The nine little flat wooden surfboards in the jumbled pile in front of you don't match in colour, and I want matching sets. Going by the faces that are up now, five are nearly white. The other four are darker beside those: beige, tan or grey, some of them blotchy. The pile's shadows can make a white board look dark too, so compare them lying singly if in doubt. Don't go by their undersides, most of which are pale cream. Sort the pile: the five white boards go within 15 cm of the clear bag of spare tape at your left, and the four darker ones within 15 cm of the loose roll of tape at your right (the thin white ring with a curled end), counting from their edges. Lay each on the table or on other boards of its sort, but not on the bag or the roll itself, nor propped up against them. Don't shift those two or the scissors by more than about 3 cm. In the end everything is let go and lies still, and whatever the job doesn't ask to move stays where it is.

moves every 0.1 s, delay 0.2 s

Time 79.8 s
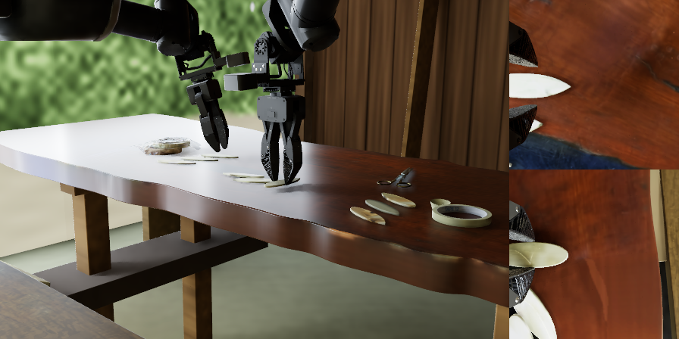C513 R513572544502600498435503576029e521463475 L480570620527596490467499406042e404480572

R508467488501518501500 L503472483500508500500
R503479495502510501500 L501484490501505500500
R501491502502503501500 L499496497
R499498502 L497502499
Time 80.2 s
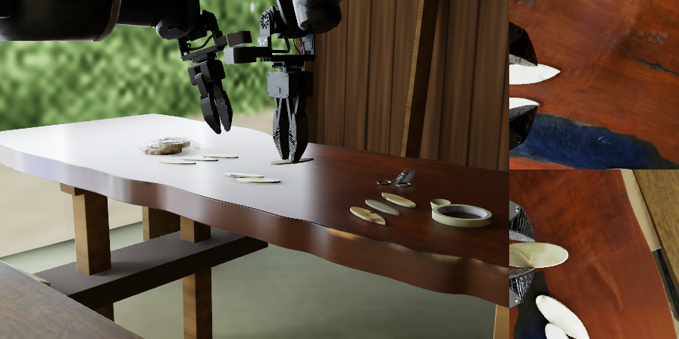C513 R516563539502600497454503589029e528460466 L481560615527596488458500409042e399479574

R500498502 L497502500
R500498502 L497502500
R499498502 L498501500
R499499501
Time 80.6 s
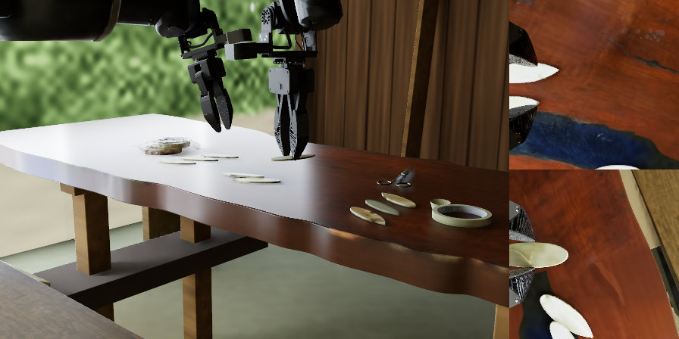C513 R516562540501600498455502589029e529459465 L481560615526596488458500409042e398479574

R500499501
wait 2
R501500500500501500500e500500499
R502501500501506502500e502502495
R505503500503512504500e504504489
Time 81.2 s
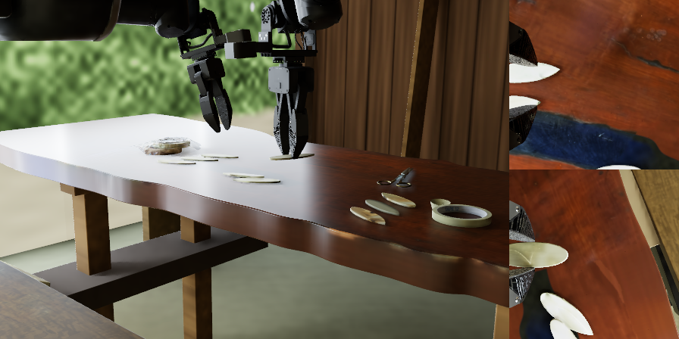C513 R516561540501600499456502590029e530460464 L481560615526596488458500409042e398479574

R508505498504518505500e505506483
R513506494504523506500e506507479
R518507491504528507500e506508474
R526508486503531507500e506509471
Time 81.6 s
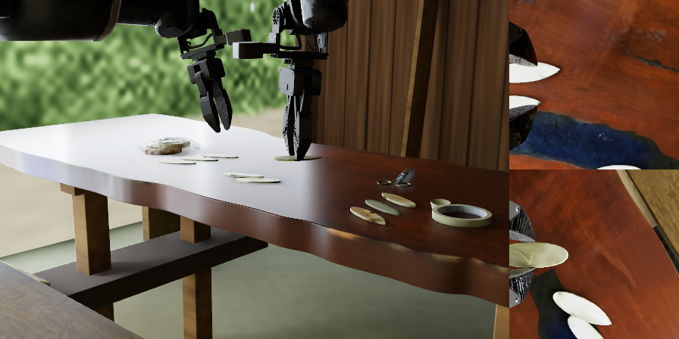C513 R519562540496600504475495597029e531461460 L481560615526596488458500409042e398479574

R531510479502533506500e505508468
R538511470501535505500e505507466
R540512460499536503500e504505464
R542513451497536502500e503504464
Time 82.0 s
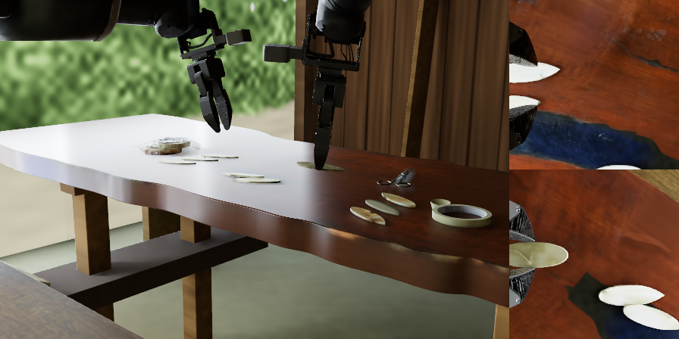C513 R534566532491599513529491595029e534464446 L481560615526596488458500409042e398479574

R538512445496534501500e501502465
R537511438494532500500e500500466
R531509436493529499500e499499469
R526507437492525499500e499498472
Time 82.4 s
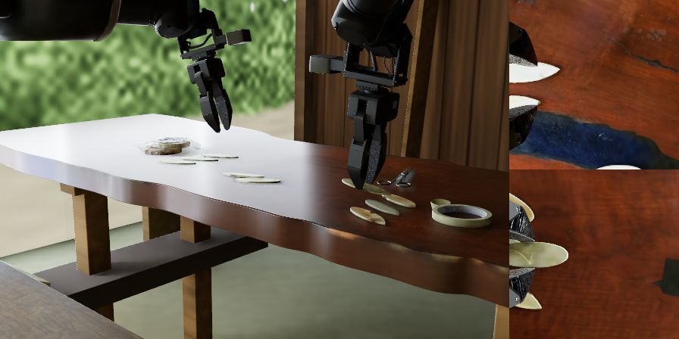C513 R552571509496599510573496569029e534465432 L481560615526596488458500409042e398479574

R518505442493521499500e498497476
R514502450494517498500e498497480
R508501462495512499500e498498486
R503500479497507500500e499499493
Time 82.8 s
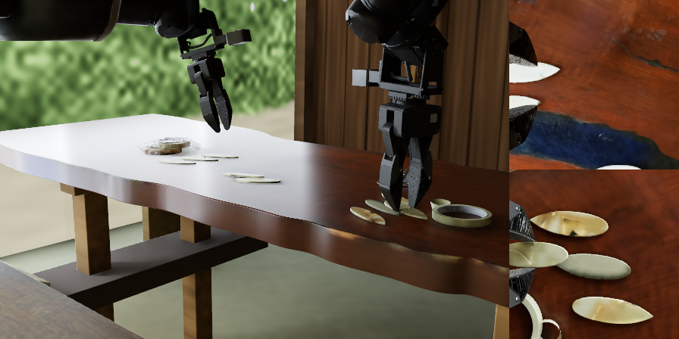C513 R561573487500600501590499544029e534464422 L481560615526596488458500409042e398479574

R500500492e500500498
hold
hold
hold
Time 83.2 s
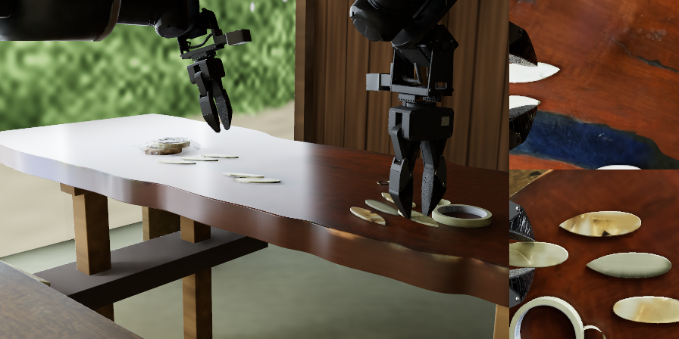C513 R562573480501600497593500536029e534463419 L481560615526596488458500409042e398480573

hold
L506505487499501500500e502504496
L520517452496503497500e503516487
L535528409492505494500e503530475
L537529383489505493500e502536467
L530520388489504494500e501532467
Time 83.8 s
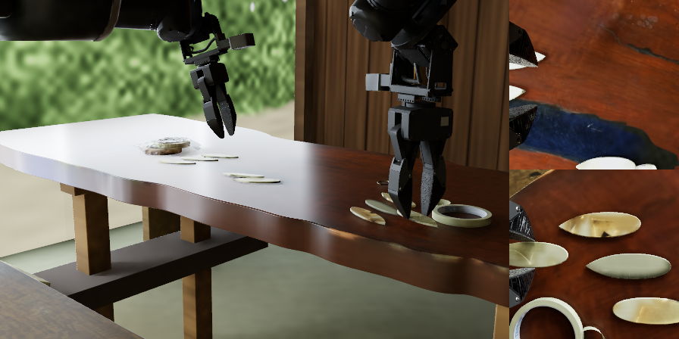C513 R562573479501600497593500536029e534463419 L486564603528595485456499410042e398483571

L518509424492503496500e500521476
L509501467496502497500e500509489
L503499495
L502499501
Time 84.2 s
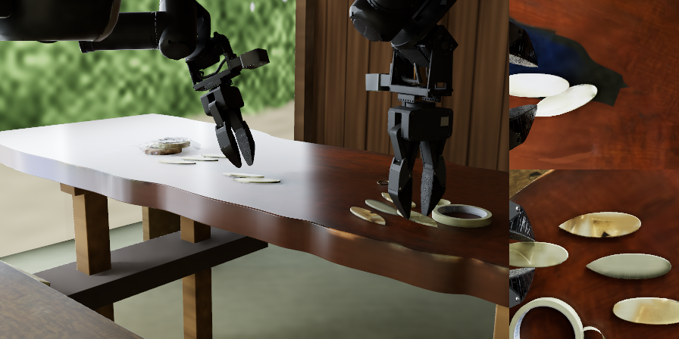C513 R562573479501600497593500536029e534463419 L495571567533590471451490413042e398494560

hold
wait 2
R500501500 L501501500
R500503500 L501503501
R500503501 L501505500
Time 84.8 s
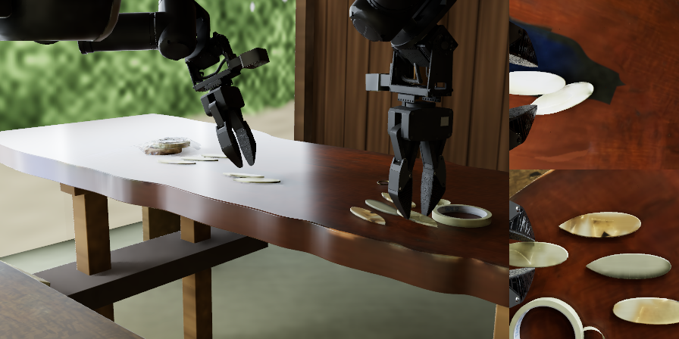C513 R562573479501600497593500536029e534463419 L496571566534590471451491413042e398494560

R500503502 L501505500
R499504502 L501505499
R500504501 L501505500
R499503501 L501503499
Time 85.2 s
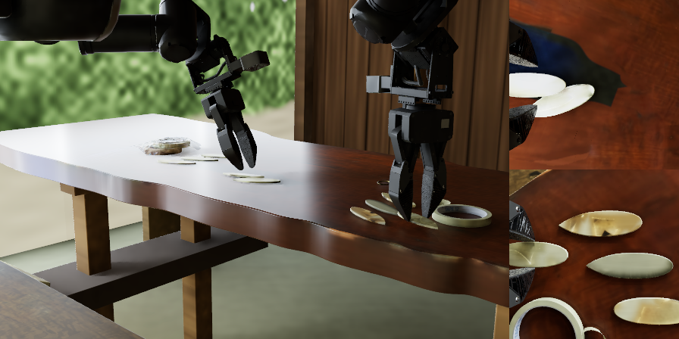C513 R562574479501600497593500536029e534464419 L496573567534590471451491413042e398494559

R499502502 L500503499
R499503502 L500504499
R499504502 L500506499
R499504501 L500505499
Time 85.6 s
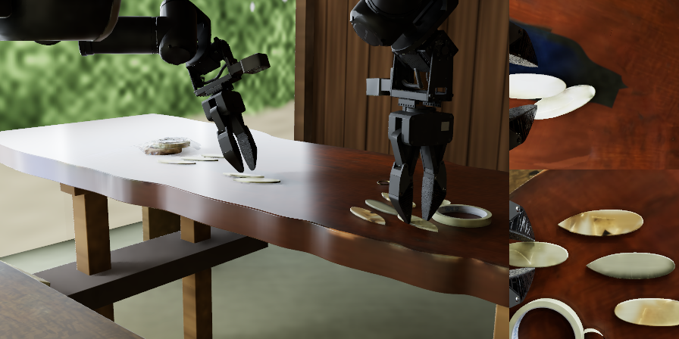C513 R562575479501600497593500536029e533464419 L496574567534590471451491413042e399494559

R499504501 L500505499
R499503501 L500504499
R499502501 L500502499
R499501502
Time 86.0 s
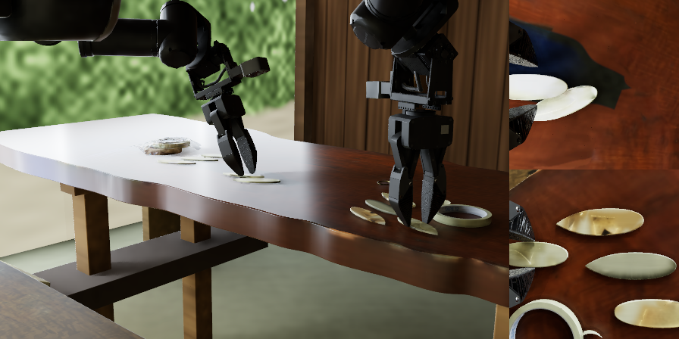C513 R562576479501600497593500536029e533465420 L496576567534590471451491413042e399495558

R499501502
hold
hold
hold
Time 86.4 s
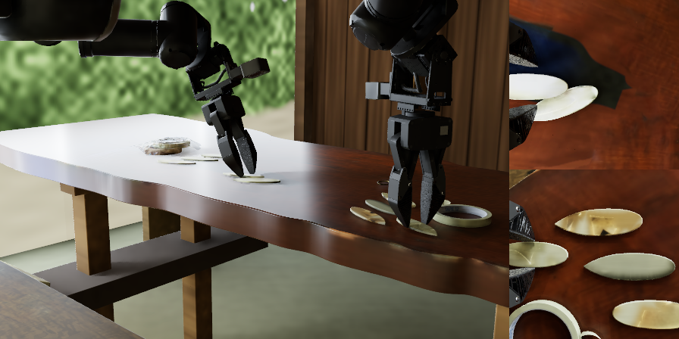C513 R562576480501600497593500536029e533465420 L496576567534589471451491413042e399495558

R500500500500500500515 L500501500500500500481
R500500500500500500515 L500500500500500500481
R500500500500500500512 L500500500500500501486
R500500500500500500505 L499501499500500501495
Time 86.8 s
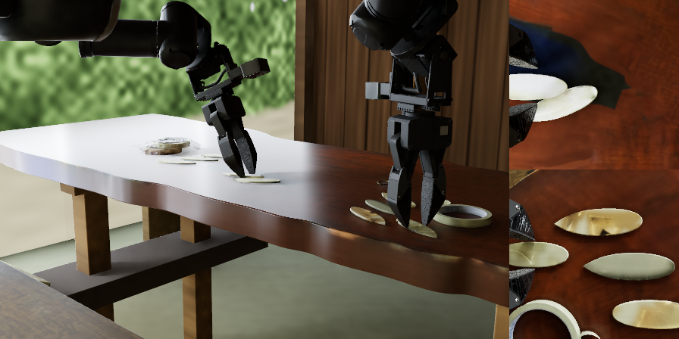C513 R562576480501600497593500536035e533465420 L496576567534589471451491413034e399495558

L500501500500500500495
L499501500500500500495
L499501500500499500505
hold
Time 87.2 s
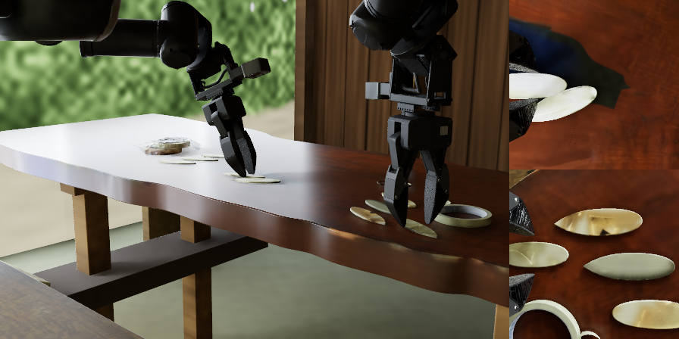C513 R562576480501600497593500536043e533465420 L496576566534589471451491413029e399495558

hold
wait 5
R500492500 L500492500
R500484500 L499484500
R502466500 L497474504500498499500
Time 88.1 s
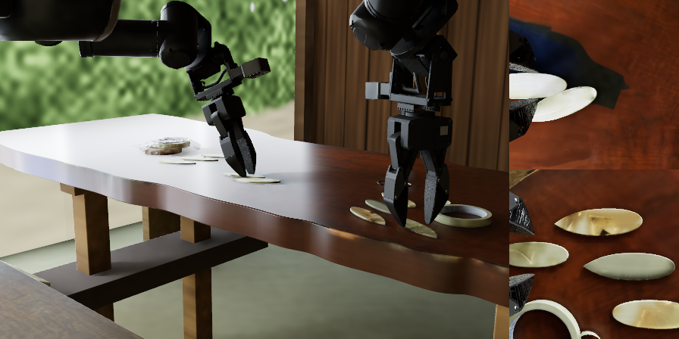C513 R562576480501600497593501536043e533464420 L496576566534590471452490413029e399495558

R502453500 L494468508501495499500
R503447502 L490465510501493499500
R503447502 L488466508500494498500
R503467501 L493478506500497498500
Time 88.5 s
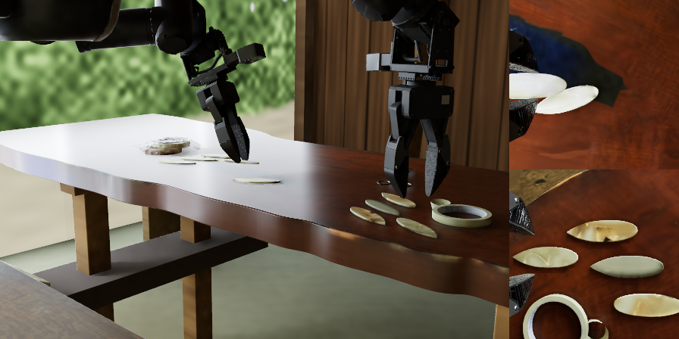C513 R562560479500600497593501536043e535458416 L492565568535590474459490410029e395494561

R503489501 L499491503
L502497500
L503497500
L503497500
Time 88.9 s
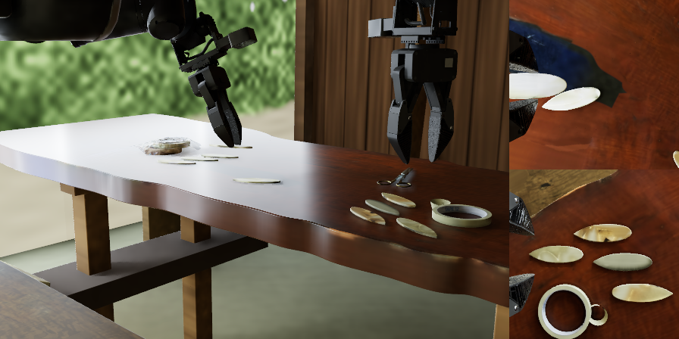C513 R562552480501600497593500536043e536454414 L490561569537590475461490408029e391493562

L503497500
L502497500
L502497500
L502498501
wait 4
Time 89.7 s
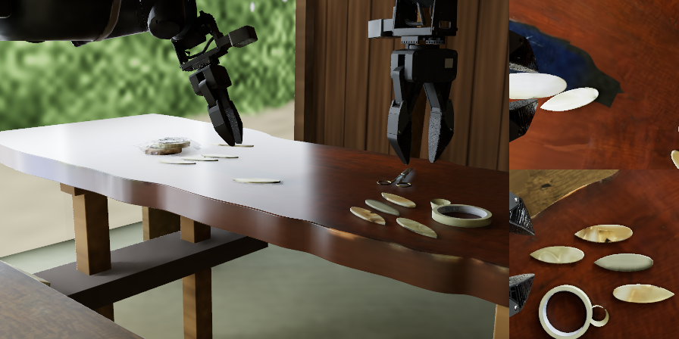C513 R562552480501600497593500536043e536454414 L490560570537589475461490408029e390493562

L494503503e495501499
L479511512500498500500e480504497
L457522525501496499500e460506495
L437528535502496500500e444504493
L423528540503496501500e437499491
L420522540505498501500e437492491
